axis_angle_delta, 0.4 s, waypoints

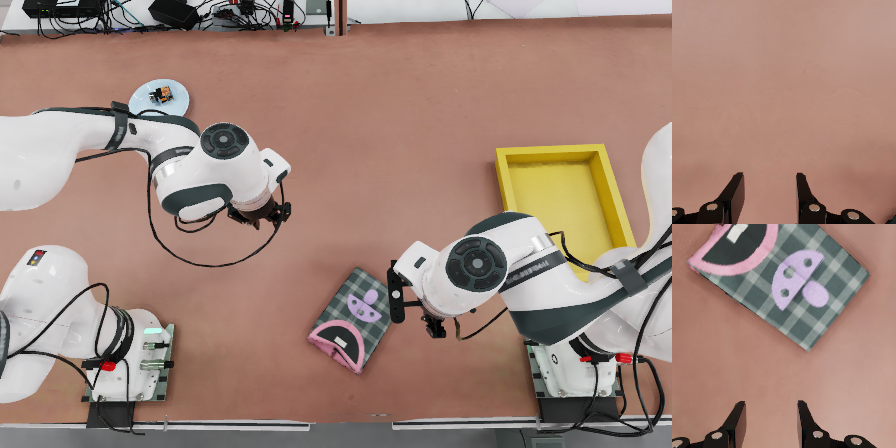R 36 -163 200, 1 0 -100, 100 3 1, 40. L 240 181 159, 0 -1 -100, 2 -100 1, 40. Camera -97 5 1028, 36 1 -93, -1 -100 -2

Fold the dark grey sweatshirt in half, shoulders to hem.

done
